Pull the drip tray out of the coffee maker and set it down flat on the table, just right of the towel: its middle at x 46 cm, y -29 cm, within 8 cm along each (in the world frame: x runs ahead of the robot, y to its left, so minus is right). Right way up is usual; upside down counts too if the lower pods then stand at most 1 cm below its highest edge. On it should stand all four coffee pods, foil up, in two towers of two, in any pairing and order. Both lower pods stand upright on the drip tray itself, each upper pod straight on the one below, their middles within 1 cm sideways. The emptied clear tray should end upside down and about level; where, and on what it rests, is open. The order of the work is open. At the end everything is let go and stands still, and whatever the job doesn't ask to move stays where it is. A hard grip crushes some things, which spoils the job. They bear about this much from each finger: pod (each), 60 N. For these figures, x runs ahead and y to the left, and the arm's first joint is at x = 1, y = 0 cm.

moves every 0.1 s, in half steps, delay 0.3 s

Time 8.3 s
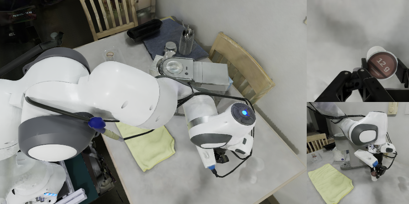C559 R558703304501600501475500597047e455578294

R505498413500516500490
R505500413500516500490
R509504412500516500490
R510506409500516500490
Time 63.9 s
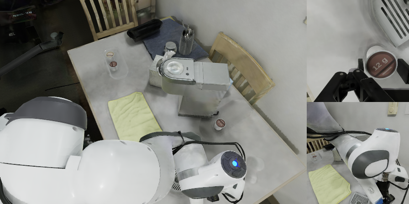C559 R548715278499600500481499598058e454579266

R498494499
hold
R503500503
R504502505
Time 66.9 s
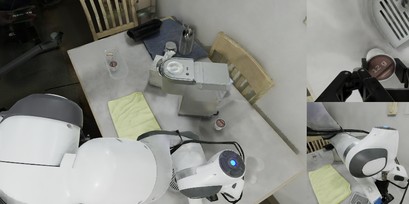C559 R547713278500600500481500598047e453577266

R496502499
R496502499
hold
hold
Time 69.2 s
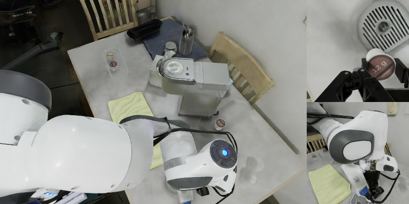C559 R536703282497600501480499598047e443567269

R492512502498504494490
R498508501498504494490
R500510500498504494490
R504514499498504492490
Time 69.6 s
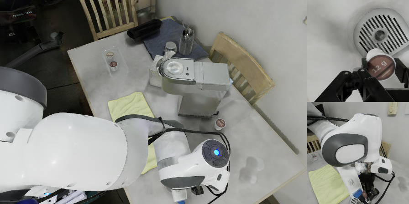C559 R532704282497600501479499598047e442566270

R506514498498504492490
R506516498498504492490
R508514498498504494490
R508512498498504494490
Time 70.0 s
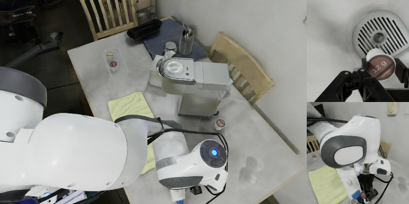C559 R531705283497600501479498598047e442566270

R510510497498504494490
R510510497498504494490
R510510497498504494490
R510510497498504494490
R508510498496504495490
R504508499
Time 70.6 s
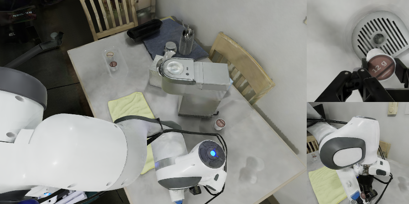C559 R531706283498600501479498598047e442566270

R502504501
R499504502
R499504502
R498504501
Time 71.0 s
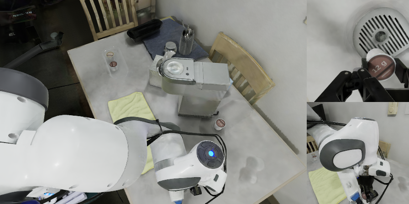C559 R532706282500600501481499598047e442566270

R498504501
R498504501
R498504501
R498504501
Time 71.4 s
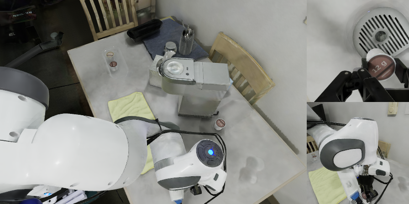C559 R532707282500600500481500598047e442566270

R496504501
R496504501
R498502501500498500527
R498500501500498500527
R498500501500498500527
R500498500501500502521
R502474501500500500512
R505450503
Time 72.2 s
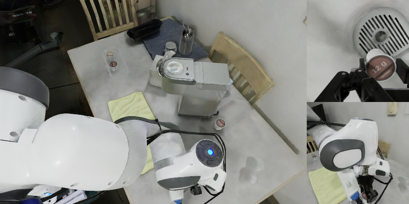C559 R532707282500600500481500598062e442566270

R515430514502494499500
R521414527502488499500
R529424546506472500500
R536440556508458500500
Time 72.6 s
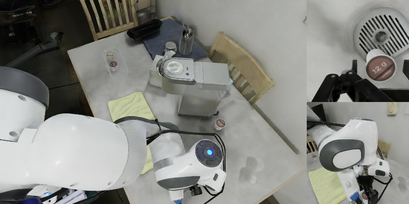C559 R532706282501600500481500598075e442566270

R545464566512450498500
R551482572512446498500
R559494576514446498500
R564500579515444500500
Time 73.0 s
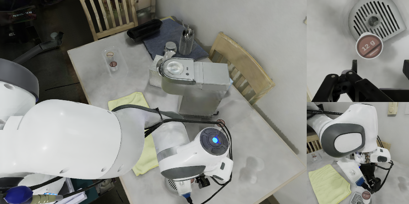C559 R538697290505600501466500594075e441564272

R568502579515444500500
R573502580514444498500
R575502580514444498500
R575500580513444496500
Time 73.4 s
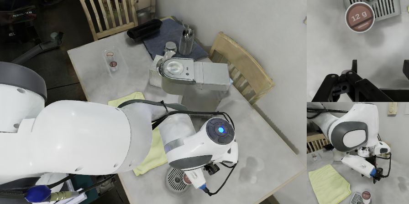C559 R544697299507600507445498584075e444567272

R576500579513444496500
R576500577513444496500
R578500577513442496500
R578500577513442496500
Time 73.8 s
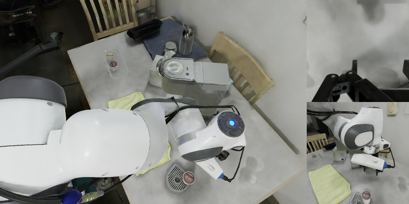C559 R553698311507599514425496566075e451574271

R580498576513444496500
R580498576513444494500
R579498574513444494500
R578500570513446496500
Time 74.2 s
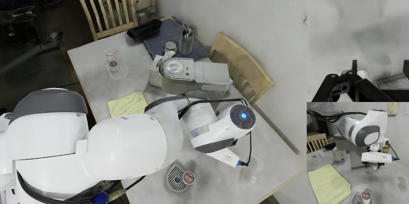C559 R561699323506598521410497543075e458583271

R563498550511460496500
R557504541511464496500
R550506533510466497500
R541504523510472499500
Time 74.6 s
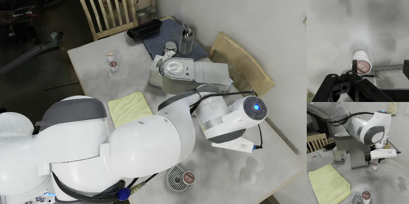C559 R570700335503597526402499517075e465593274

R535506519508480500500
R529508512507488502500
R523510508505494503500
R520508504505496503500
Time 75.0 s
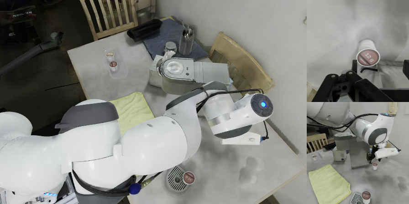C559 R574702341501596529400501503075e469602278

R518506503
R516502499
R516502497
R515504495
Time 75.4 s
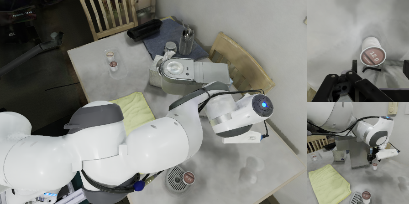C559 R576706344501595530400501500075e470607280

R512500492
R512496490
R512492486
R512488486
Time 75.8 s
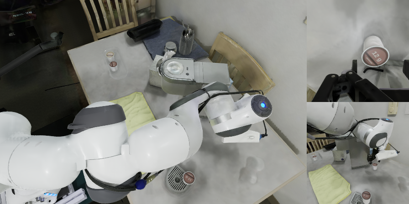C559 R577708345500595530400500500075e471609281

R512488486
R512488486
R509490489
R506494494
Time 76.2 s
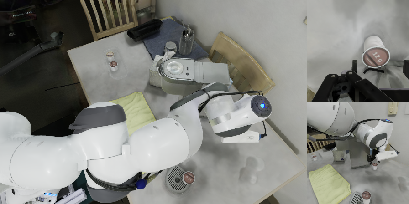C559 R577708345500595531400500500075e471610281

hold
R499500504
R498500507
R496498507
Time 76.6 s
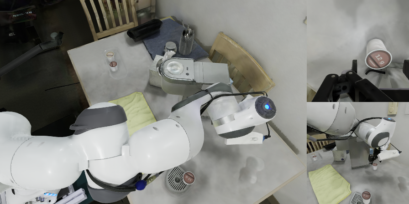C559 R578707343500595530400500499075e471610281

R497496505
R499496502
hold
hold
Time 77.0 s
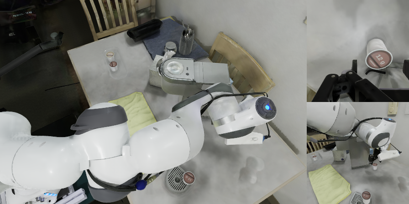C559 R578707343499595531400500499075e472611281

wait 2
R497512503
R497522505
R498526507
R499528509
R503526510
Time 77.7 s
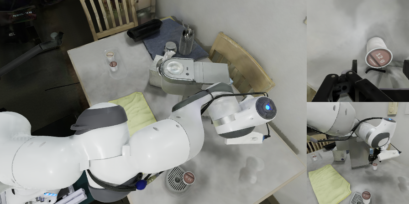C559 R578707344499595531400500499075e472611281

R505524509
R509524508
R511522507
R512520507498500494490
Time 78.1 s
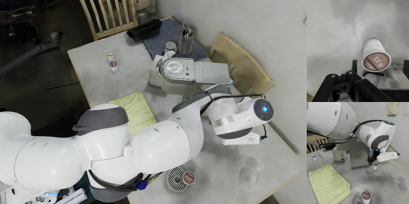C559 R576711345497595532400498498075e472613282

R514520506498500494490
R516516504498500494492
R515512502498502492500
R515510500496502493500
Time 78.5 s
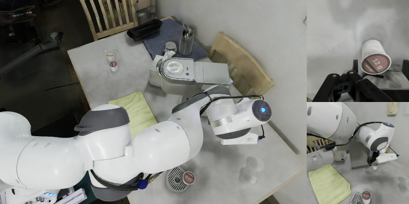C559 R576713346497595532400497498068e472614282

R514508498496502493500
R511508496496502495500
R511508496496502495500
R510506497496502495500
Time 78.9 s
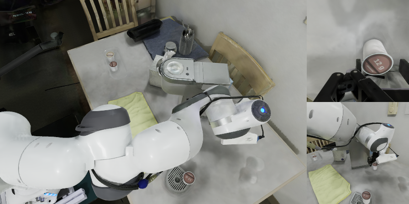C559 R576714347497595533400497498064e472615283

R508504498
R504502499
hold
hold
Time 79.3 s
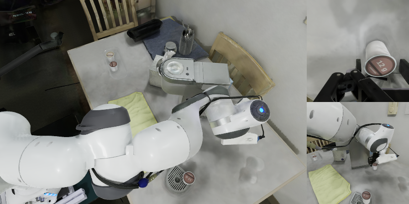C559 R578715346499595532400500498064e472615283

hold
hold
hold
hold
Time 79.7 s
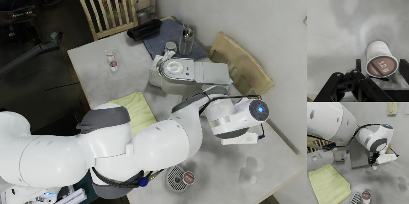C559 R578715346500595531400500498064e472615283

hold
R498498501500500500460
R498498501500500500460
R498498501500500500460
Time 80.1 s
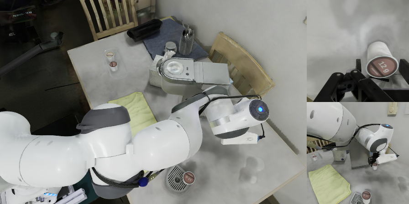C559 R578715346500595531400500499064e472615283

R498498501500500500460
R498498501500500500460
R498498501500498500460
R498476492500498500460
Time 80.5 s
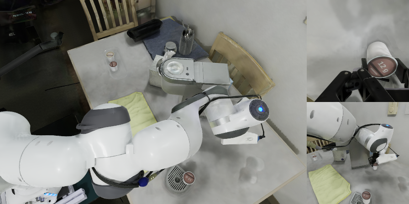C559 R578715346500595531400500499048e472615283

R498456486
R497430478
R493412469
R480404462502498506490
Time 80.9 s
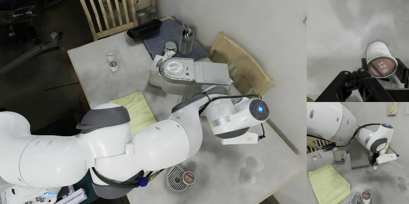C559 R579713346501595531400501499048e472614283

R469402459502498508490
R455418455503510510490
R444436454503520510490
R432458454502534508490
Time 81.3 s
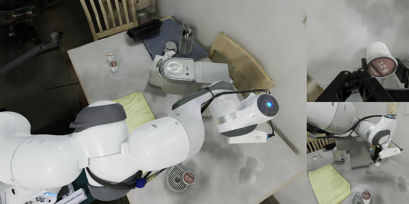C559 R581702342503595530400504499048e471609281

R425472454504544505490
R418484452504550505490
R411490448504554505490
R409492442501556504490
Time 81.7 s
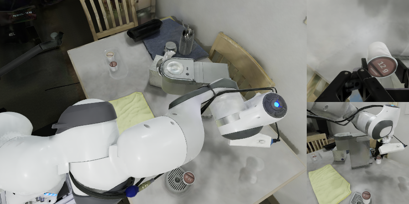C559 R578692335506595530401502514048e466597275

R408492440499556504490
R408490438499556504490
R410488440499556502490
R413486441499558502490
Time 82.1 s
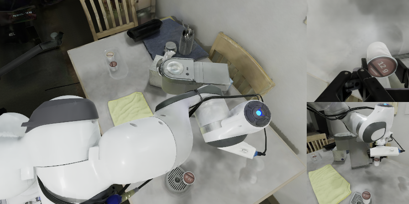C559 R571692329513595529407501537048e460586271

R415486440499558502490
R415486442498558501490
R418484444498556501490
R418484445498556501490
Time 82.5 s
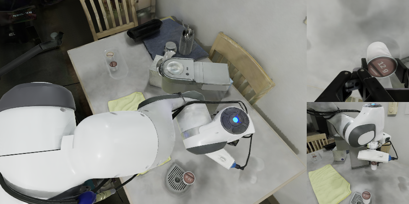C559 R562692321519595525422500562048e452575271

R420484449498556501490
R421484453500556500490
R421484455500556500490
R424484456500556500490
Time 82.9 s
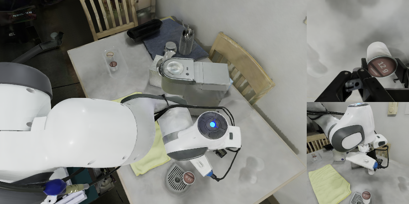C559 R554692312525595518443500582048e444567274

R424486456500558500490
R424486458500556500490
R424486458498556501490
R426486458498554501490
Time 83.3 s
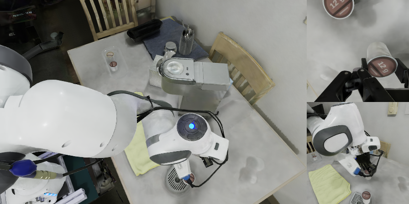C559 R544691302530595509473500596048e436560279

R426488458498554501490
R426488458500554500490
R426490458500554500490
R427492460500552500490
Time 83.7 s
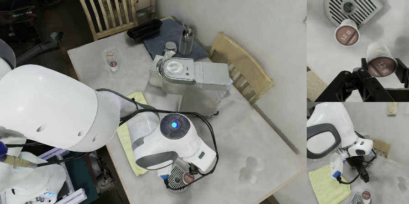C559 R535690294531595499503500600048e429556282

R429492459500552500490
R435498466501550502490
R440502468499548502490
R451516477497534505490
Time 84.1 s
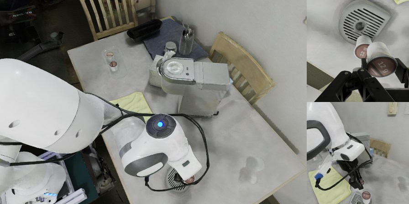C559 R528689288531595492528499596048e424554283

R460528485497520505490
R472542492497510505490
R482552497497504505490
R493560504
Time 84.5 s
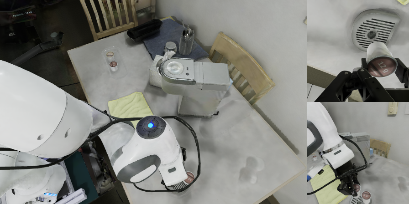C559 R521690282529595486549498587048e421552283

R500562508
R505556509
R511548509
R515538508
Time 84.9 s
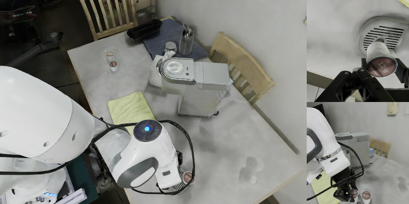C559 R518696280527595484553499585048e423553283

R517534507
R515526508
R514524506
R514524506
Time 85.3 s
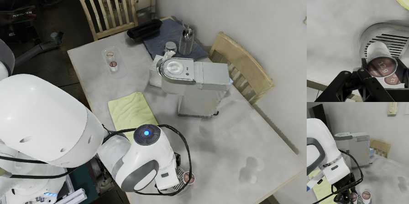C559 R517702281526595485553499584048e428556283

R514524506
R514526506
R512522507
R512518507
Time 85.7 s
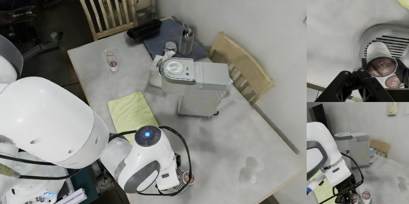C559 R518704281526595485554499584048e430557283

R512514507
R512512507
R511510507
R508510506
